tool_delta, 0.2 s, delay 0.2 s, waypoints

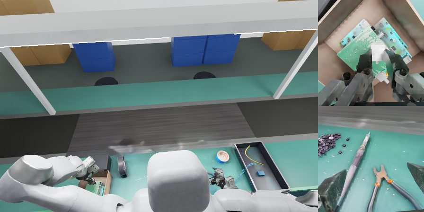R 301 1114 440, -33 58 75, 91 0 41, 87. L -443 1096 365, 6 100 7, 74 0 -67, 18. Camera 1228, -2 73 69, 100 2 0

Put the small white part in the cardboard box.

R501500501500500500501 L489487545500500504482
